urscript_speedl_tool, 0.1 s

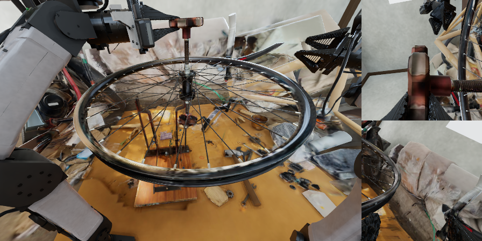R 386 10 428, -70 -22 68, 66 -56 50, 62. L -13 -52 347, 99 -3 15, 1 99 17, 16. Camera 556, -2 52 85, 100 4 0

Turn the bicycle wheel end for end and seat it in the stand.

speedl(in_tool([0.113, -0.033, 0.050, 0.13, 0.04, -0.46]), a=5) # right
rq_move(90) # right
speedl(in_tool([0.000, 0.000, 0.000, 0.00, 0.00, 0.00]), a=5) # left
rq_move(255) # left
